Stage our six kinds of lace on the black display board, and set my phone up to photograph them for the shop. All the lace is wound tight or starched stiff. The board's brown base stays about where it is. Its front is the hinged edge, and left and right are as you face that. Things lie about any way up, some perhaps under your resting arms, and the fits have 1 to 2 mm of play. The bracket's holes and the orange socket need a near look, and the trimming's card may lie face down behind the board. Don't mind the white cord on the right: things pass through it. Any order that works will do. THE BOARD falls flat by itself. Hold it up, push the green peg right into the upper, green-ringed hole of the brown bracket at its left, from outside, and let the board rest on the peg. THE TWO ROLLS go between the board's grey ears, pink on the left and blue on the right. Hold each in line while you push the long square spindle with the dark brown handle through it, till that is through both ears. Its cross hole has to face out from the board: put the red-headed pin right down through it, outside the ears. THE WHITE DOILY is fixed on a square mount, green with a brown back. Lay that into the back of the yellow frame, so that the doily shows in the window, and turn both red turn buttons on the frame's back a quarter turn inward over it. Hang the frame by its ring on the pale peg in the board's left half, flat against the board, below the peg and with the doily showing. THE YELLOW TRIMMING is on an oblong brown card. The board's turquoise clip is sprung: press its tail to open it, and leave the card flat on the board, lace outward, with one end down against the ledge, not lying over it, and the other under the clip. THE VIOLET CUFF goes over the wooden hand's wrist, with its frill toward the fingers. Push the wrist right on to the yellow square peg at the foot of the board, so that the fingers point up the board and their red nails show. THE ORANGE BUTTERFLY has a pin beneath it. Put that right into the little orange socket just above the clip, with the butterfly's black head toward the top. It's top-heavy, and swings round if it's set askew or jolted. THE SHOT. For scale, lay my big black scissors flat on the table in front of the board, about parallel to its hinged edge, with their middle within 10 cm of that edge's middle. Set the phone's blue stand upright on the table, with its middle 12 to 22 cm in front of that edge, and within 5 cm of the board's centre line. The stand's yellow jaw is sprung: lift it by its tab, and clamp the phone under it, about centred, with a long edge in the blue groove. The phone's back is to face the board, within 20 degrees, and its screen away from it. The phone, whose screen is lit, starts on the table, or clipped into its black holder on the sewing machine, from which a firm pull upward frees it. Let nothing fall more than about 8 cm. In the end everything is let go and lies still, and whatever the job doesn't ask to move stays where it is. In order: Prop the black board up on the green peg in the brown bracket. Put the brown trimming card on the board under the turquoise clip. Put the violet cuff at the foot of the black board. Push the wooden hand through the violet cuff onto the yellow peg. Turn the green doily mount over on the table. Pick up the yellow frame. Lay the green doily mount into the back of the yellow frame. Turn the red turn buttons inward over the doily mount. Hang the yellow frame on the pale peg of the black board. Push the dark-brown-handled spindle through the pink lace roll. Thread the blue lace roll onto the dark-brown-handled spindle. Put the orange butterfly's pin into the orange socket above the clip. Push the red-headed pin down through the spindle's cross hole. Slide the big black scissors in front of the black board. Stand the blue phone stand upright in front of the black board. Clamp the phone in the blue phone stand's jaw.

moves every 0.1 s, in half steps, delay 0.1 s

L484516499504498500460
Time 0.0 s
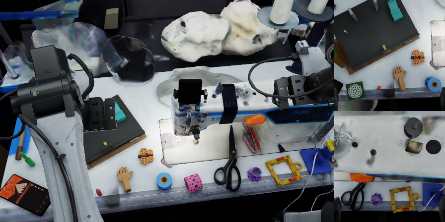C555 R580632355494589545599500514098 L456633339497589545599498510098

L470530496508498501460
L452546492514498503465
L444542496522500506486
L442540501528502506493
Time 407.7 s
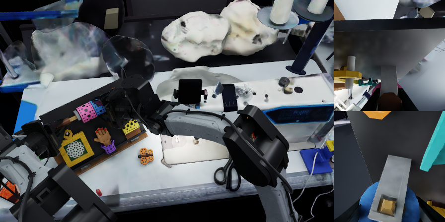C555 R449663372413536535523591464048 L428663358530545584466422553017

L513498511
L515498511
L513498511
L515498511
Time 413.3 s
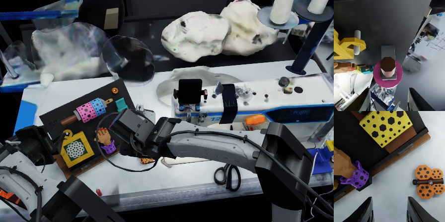C555 R477680348468584544594533506035 L429657350529544585468421552036

R565540489517494443500
R558540499514498453500
R550538506513500461500
R542528505510500471500
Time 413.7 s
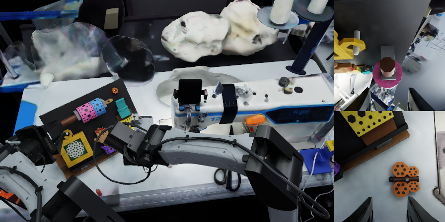C555 R482685346484586549599512512035 L429657350529544585467421552036

R534520501506500478500
R530518498503500482500
R528524496501500484500
R528528498501502484500
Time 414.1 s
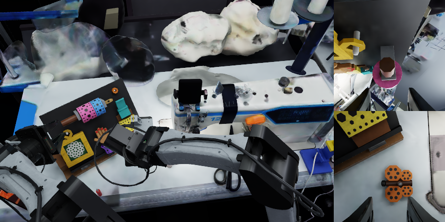C555 R483687347487585551599507513035 L429657350529544585468421552036

R528532498499502486500
R530534500499502486500
R532528499499502486500
R532526497499502486500
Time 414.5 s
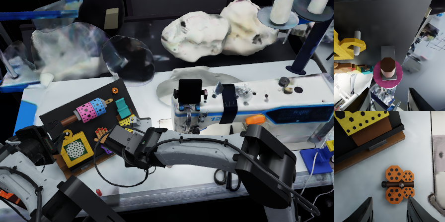C555 R483689347488585551599506514035 L429657350529544585467421552036

R531522494499502486500
R531522494499502488500
R533522493499504486500
R533522493497504486500
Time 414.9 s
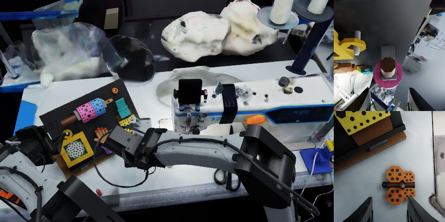C555 R483689347487585551599506514035 L429657350529544585467421552036

R529516494499504488500
R522510498499504492500
R516506499500502494500
R508502499
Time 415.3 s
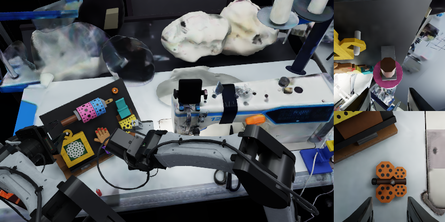C555 R486691346492586550599501514035 L429657350529544585467421552036

hold
hold
hold
hold
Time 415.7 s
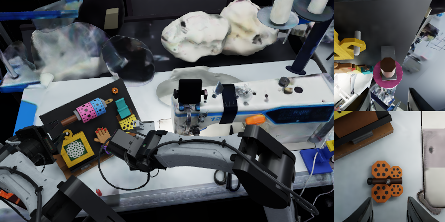C555 R487692347493586550599500513035 L429657350529544585467421552036

hold
hold
hold
hold
hold
R498496502
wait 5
R498506506
R497514512
R495522516
R495530516
R495538514
R497540512
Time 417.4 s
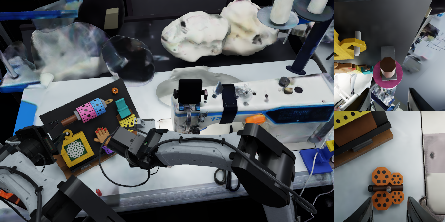C555 R486693349492585551599502512035 L429657350529544585467421552036

R497536510
R495534508
R493532507
R496534506496496500500
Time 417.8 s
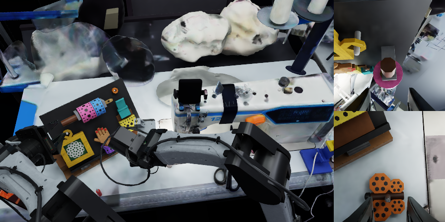C555 R486696351493585552599501511035 L429657350529544585467421552036

R498532504
R498526502
R494522498496496500500
R494520494494496498500
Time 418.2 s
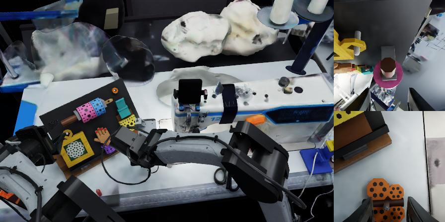C555 R486697353493585552599502511035 L429657350529544585467421552036

R494522494494496498500
R495522492494496498500
R494516494496496498500
R496506496
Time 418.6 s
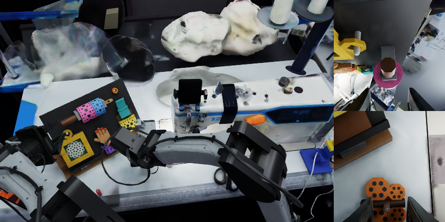C555 R486699352493586551599501512035 L429657350529544585467421552036

hold
hold
hold
hold
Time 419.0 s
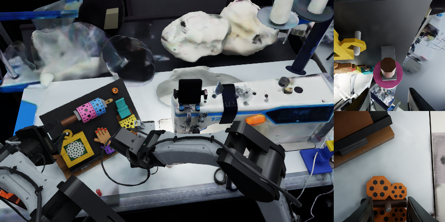C555 R486700352493586550599501513035 L429657350529544585467421552036

hold
R500498500500500500465
R500498502500500500465
R500498502500500500485
hold
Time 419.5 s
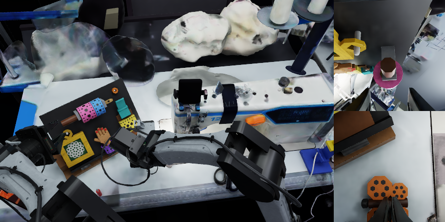C555 R486700352492586550599501513005 L429657350529544585467421552036

hold
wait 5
R500490498 L510498499504504504540
R500480500 L520496496509508511540
R500466500 L539488491516514521532
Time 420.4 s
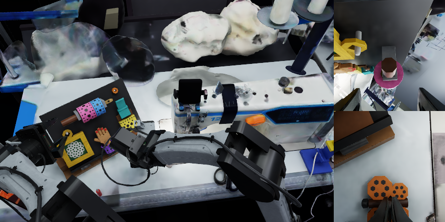C555 R486700352493586550599500513005 L429658349529545585467421553065

R496450502 L553474488527522534512
R500426496500500506496 L561460491535526541506
R505404488497500508496 L563456491539530543500
R505410490497500510496 L546464498532524533500
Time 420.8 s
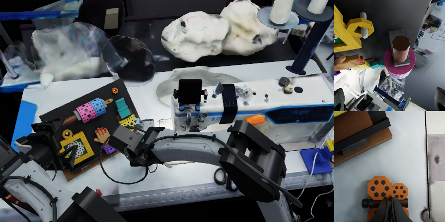C555 R487696351495587548599498513005 L437658347530542586481414548087

R512404479495500514496 L540466497530522528500
R523412466489500513496 L538468497528522526500
R534410453485500513496 L545468494530522528500
R525428464487502513496 L536470497526518522500
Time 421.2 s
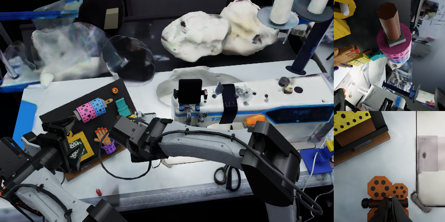C555 R489685348492589545599502514005 L442656345533537587496408540087

R527430460485502515496 L536470497526518522500
R532432454483500517496 L538470497528520524500
R538424447478500520496 L544468496530522526500
R531434458484500519496 L537470495526518522500
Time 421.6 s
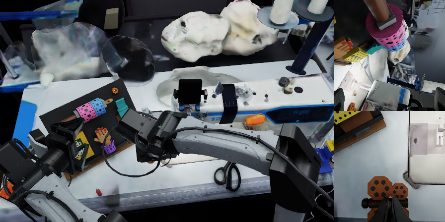C555 R493676342487592537599508515005 L448655344536532588507405532087

R537438459482500519496 L537468495528518522500
R542446455478498518496 L539470493528520524500
R548444452476498520496 L547470492530522526500
R552430454476496528496 L551466492534524529500
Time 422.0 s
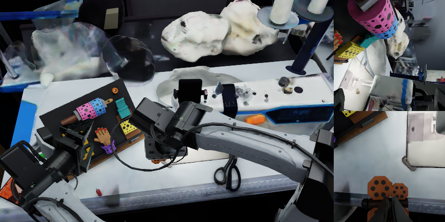C555 R498666337478593529597518514005 L453653343539528588518404522087

R552424456475494532496 L553466490536524529500
R545434459478492530496 L547466492536524527500
R545436465479488532496 L551464490538524529500
R545436469479486536496 L555464488542526531500
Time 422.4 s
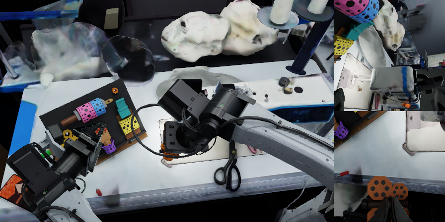C555 R506654333465591520593534511005 L460651342545522587530405508087

R536448475484486531496 L547466490536522527500
R535444485485484537496 L549462488540524527500
R535440493487482543496 L553462488542524529500
R523452492491484535496 L545468490534520525500
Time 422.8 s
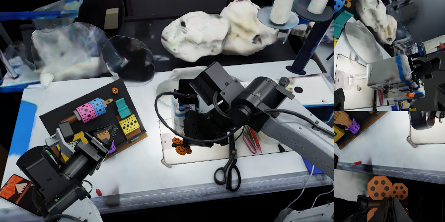C555 R514647333451586512587548509005 L467649340551514585540409491087

R522444504495482540496 L547462488538522525500
R517438509498476546496 L549460486542522525500
R513446511499482542496 L543470487534520521500
R507446513505482539496 L549464484538520523500
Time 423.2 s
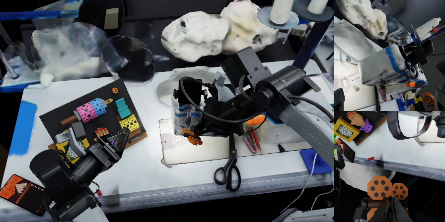C555 R521641338437578507578562506005 L474648338558508581547416474087

R496452504505480535496 L551456484544520526500
R494460504504484528496 L566460481548524528500
R494468502504488520496 L568456479554524528500
R489476493505488514496 L564452479556522529500
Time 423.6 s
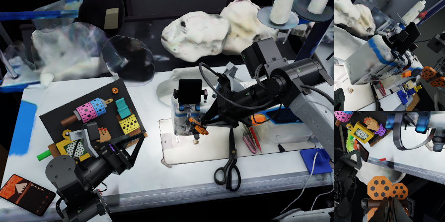C555 R523637340428570505570571509005 L483646336567501574550426455087

R487478491505490512496 L562452479560520529500
R489480493505494510496 L560452481560518527500
R490482495505494510496 L560456481560516523500
R492484497505496508496 L559458485561514521500
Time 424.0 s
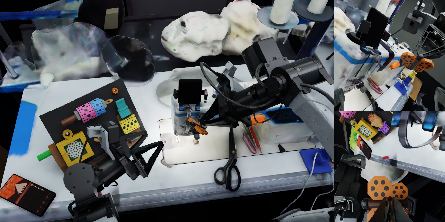C555 R523636340426568503567573510005 L494642333578493562549445432087

R494486500506496506496 L555458486559512519500
R496488500506498504496 L539462491549506514500
R498490500 L530466498541500509500
R500494500 L526468504536498507500
